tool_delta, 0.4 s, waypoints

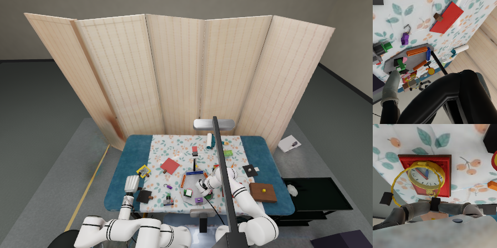R 283 1102 505, 56 78 -27, 21 18 96, 12, tips 2 97 110, -11 113 140, -15 84 77, -31 79 71, -50 84 67. L -306 1009 447, 69 55 47, -16 -52 84, 102, tips 35 67 144, 43 157 141, 39 79 81, 55 75 68, 71 79 61. Camera 1216, -1 72 70, 100 1 0

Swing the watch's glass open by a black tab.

R508498492500487504488t500500500i500500500
